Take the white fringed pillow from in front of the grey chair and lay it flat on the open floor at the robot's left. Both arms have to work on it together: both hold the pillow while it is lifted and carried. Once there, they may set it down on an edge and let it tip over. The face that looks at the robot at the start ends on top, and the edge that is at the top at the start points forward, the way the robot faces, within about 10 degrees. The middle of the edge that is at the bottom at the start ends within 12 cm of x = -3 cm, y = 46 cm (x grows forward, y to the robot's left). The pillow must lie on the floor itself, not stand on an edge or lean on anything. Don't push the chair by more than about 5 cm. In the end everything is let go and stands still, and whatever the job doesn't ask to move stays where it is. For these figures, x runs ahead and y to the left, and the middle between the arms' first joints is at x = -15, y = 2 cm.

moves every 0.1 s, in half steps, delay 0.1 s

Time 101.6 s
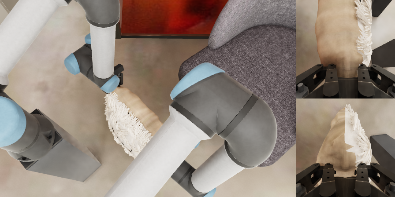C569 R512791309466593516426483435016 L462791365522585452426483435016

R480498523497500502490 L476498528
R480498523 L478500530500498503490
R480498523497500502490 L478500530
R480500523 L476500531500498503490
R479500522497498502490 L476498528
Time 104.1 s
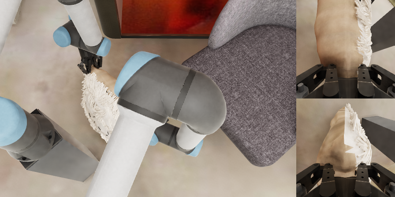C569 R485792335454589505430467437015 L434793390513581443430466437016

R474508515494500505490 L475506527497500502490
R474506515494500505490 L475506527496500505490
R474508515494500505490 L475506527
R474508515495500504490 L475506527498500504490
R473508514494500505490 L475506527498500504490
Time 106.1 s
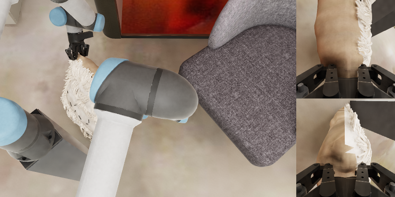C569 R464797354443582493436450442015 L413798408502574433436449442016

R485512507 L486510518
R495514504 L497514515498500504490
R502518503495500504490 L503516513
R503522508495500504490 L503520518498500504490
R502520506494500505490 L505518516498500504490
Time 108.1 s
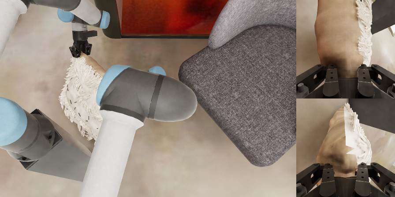C569 R465806361437577488440442446015 L414807415497569428440442446015

R504510495 L505506506498500501490
R504510495 L505506506
R504510495 L505508506
R504510495497500502490 L505508506
R504510495 L505508506
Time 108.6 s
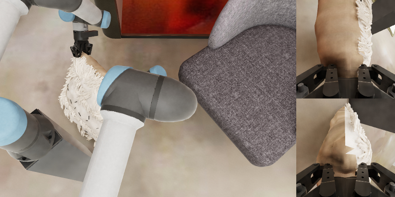C569 R466807362437576488440441446015 L415808416497569427440441446015

R504512495 L505508506
R504510495 L504506505
R502508493 L504504505
R501506492 L502504503
R501506492 L502504503
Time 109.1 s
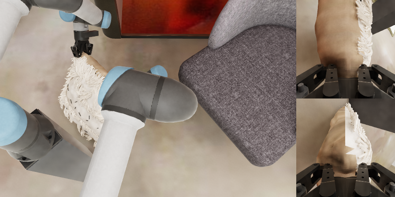C569 R466807362436576487440441446015 L415808416497569427440441446015

R501506492 L502504503
R501506492 L502504503
R501506492 L502504503
R501506492 L502504503
R501506492 L502504503
R501506492 L502504503
R501506492 L502504503
R501506492 L502504503
R501506492 L502504503
R501506492 L502504503
R501506492497500500540 L502504503501502502540
R502506493497500500540 L502502503501502502540
R502504493497500500540 L502502503501500502540
R502502496498500501540 L504502505500500500540
R503496500498500501540 L506496505500500500540
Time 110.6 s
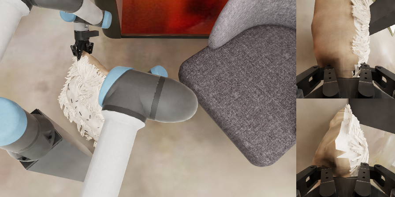C569 R466808362436576486440440447046 L415808417496569428440440446043

R504492505500500500532 L506492505500500500536
R507482509500500500519 L511484507500500500523
R512474516502500499506 L514476512500500500511
R515468519 L517470515
R516468521 L518468517
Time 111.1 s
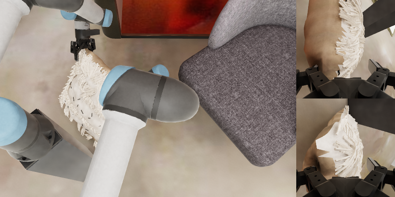C569 R468806362436576486440440447085 L416806418496569427440440447085

R515466519 L517468515
R513464517 L515466516
R512462519 L515464516
R511462517 L515464513
R509462515 L513464510
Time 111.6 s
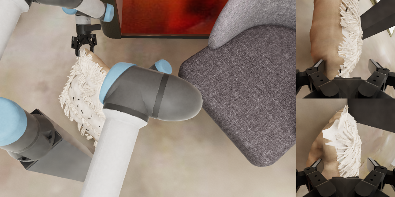C569 R471800365436576486440440447085 L419800421496569427440440447085

R509460511 L511462507
R509460511 L509462505
R507460512 L511462507
R506472511 L508474504
R503482508 L505484504
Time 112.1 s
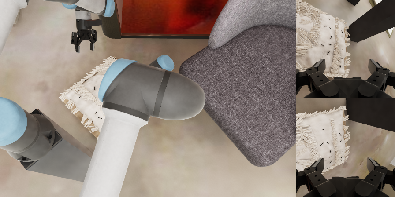C569 R472793366436576486440440447085 L421793422496569427440440446085

R501492504 L503494500
R499492506 L504494502
R501492507 L504494502
R501494504 L504494502
R500496503 L503496500
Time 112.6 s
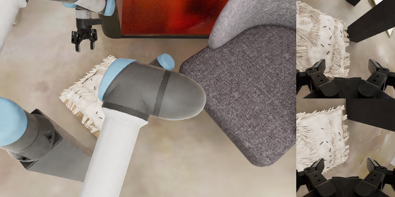C569 R472791367436576486440440447085 L421792423496569427440440446085

hold
hold
hold
hold
hold
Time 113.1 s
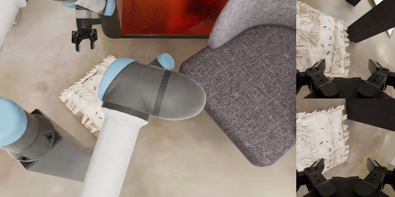C569 R472791367436576486440440447085 L421792423496569427440440446085

hold
hold
hold
hold
hold
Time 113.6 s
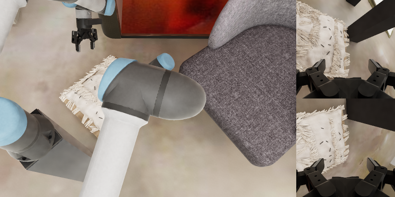C569 R472791367436576486440440447085 L421792423496569427440440446085

hold
hold
hold
hold
hold
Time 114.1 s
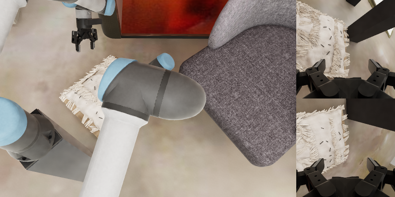C569 R472791367436576486440440447085 L421792423496569427440440446085

done
